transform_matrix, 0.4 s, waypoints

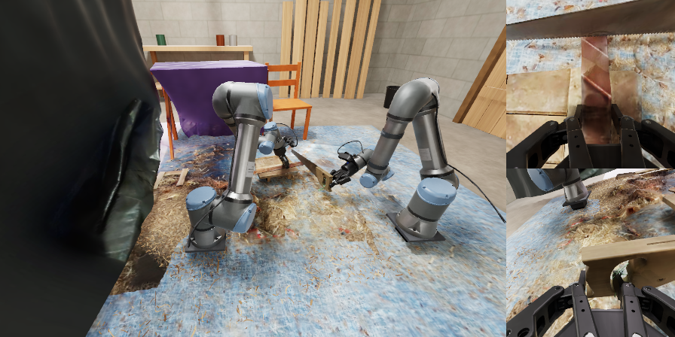R 255 -156 120, -31 83 -47, 94 19 -28, 40. L 507 28 90, 12 -40 -91, -97 -22 -3, 42. Camera -596 306 780, 84 -5 -54, -6 -100 0
right matrix: 0.140 0.941 -0.307 0.255 0.530 0.190 0.826 -0.156 0.836 -0.279 -0.473 0.120; gripper: 0.040
left matrix: 0.190 -0.975 0.117 0.507 -0.891 -0.221 -0.397 0.028 0.413 -0.029 -0.910 0.090; gripper: 0.042

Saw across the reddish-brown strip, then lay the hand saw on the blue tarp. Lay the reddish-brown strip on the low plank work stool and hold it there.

right matrix: 0.137 0.942 -0.306 0.229 0.531 0.191 0.826 -0.163 0.836 -0.276 -0.474 0.122; gripper: 0.000
left matrix: 0.190 -0.975 0.116 0.507 -0.890 -0.221 -0.398 0.028 0.414 -0.028 -0.910 0.090; gripper: 0.002
